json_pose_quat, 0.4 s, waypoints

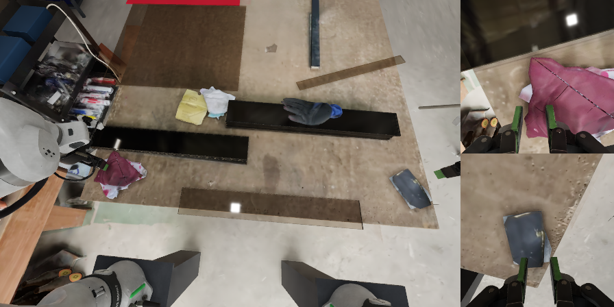R 382 -562 121, 0 0 -100, 36 -93 0, 31. L 355 492 36, 0 -1 -100, -25 -97 1, 31. Camera 188 0 675, 35 7 -93, 8 -100 -4
{"right": {"position": [0.382, -0.562, 0.121], "rotation": [0.001, 0.983, 0.183, -0.001], "gripper": 0.031}, "left": {"position": [0.355, 0.492, 0.036], "rotation": [0.004, 0.992, -0.127, -0.001], "gripper": 0.031}}

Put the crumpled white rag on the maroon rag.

{"right": {"rotation": [0.001, 0.983, 0.184, -0.002], "gripper": 0.030}, "left": {"position": [0.385, 0.452, 0.083], "rotation": [0.011, 0.996, -0.084, -0.026], "gripper": 0.038}}
